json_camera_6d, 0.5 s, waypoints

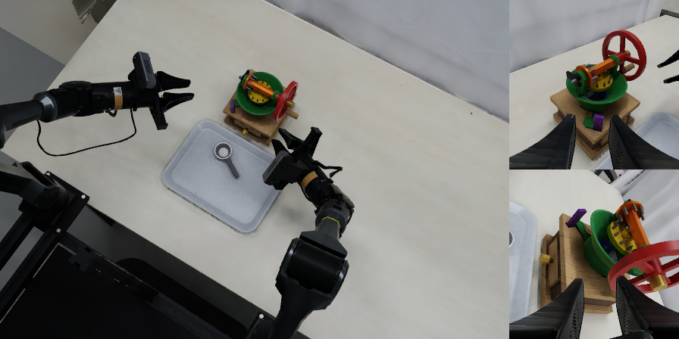R 58 -68 1246, -45 -66 60, 50 -74 -44, 24. L -150 -172 1210, 89 -14 44, 28 91 -29, 25. Camera 1307, 0 -31 -95
{"right": {"position": [0.058, -0.068, 1.246], "rotation": [-0.737, -0.105, -0.668, 0.504, -0.744, -0.439], "gripper": 0.024}, "left": {"position": [-0.150, -0.172, 1.210], "rotation": [0.360, -0.385, -0.850, 0.284, 0.913, -0.293], "gripper": 0.025}}

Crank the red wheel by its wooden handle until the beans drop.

{"right": {"position": [0.091, -0.094, 1.264], "rotation": [-0.825, -0.019, -0.566, 0.378, -0.762, -0.525], "gripper": 0.024}, "left": {"position": [-0.150, -0.172, 1.210], "rotation": [0.360, -0.385, -0.850, 0.284, 0.913, -0.293], "gripper": 0.026}}
